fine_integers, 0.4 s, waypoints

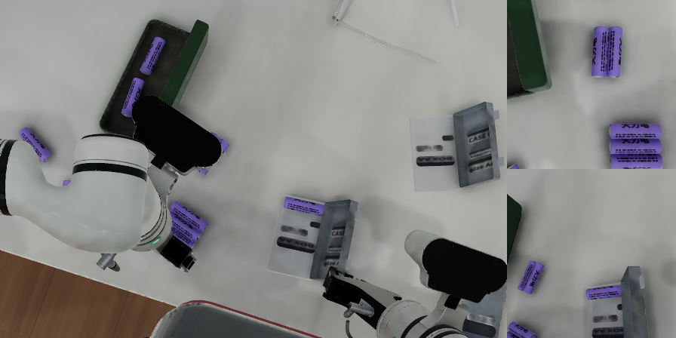R 218 -51 59, 31 46 -83, 5 -88 -47, 9. L 201 161 52, 0 0 -100, -32 -95 0, 58. Camera 96 16 1017, 22 6 -97, 28 -96 0
21785,-5081,5899,-26152,353,-4385,885,20083,16105,5205,30981,-5144,14,5810

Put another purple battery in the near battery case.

21795,-5097,5886,-26163,352,-4399,296,21506,15289,1780,30933,-5169,45,5940
